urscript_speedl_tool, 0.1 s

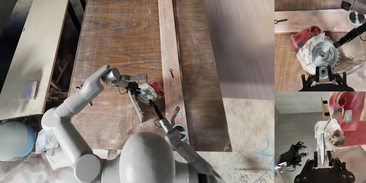R 88 1000 337, -50 0 87, 0 100 0, 23. L 7 931 390, 57 82 2, 3 0 -100, 20. Camera 1187, 0 92 38, 100 0 0

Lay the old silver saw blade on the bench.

speedl(in_tool([-0.001, -0.001, 0.014, 0.00, 0.00, 0.00]), a=5) # right
rq_move(178) # right
speedl(in_tool([0.000, 0.000, 0.000, 0.00, 0.00, 0.00]), a=5) # left
rq_move(218) # left
